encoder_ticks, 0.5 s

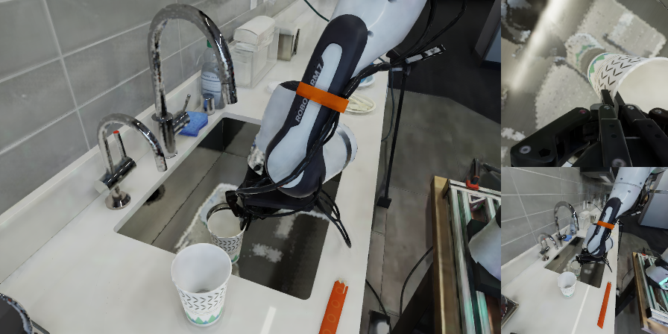R joints -5 34 15 -138 25 185 40, 510 72 -39, 20 13 -97, 84 49 24, 5. Camera 321 558 526, 28 -74 -61, -92 -39 5
1989,2433,2216,473,2335,4158,2501,5

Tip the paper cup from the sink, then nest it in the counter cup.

1998,2168,2194,335,2339,4025,2526,0
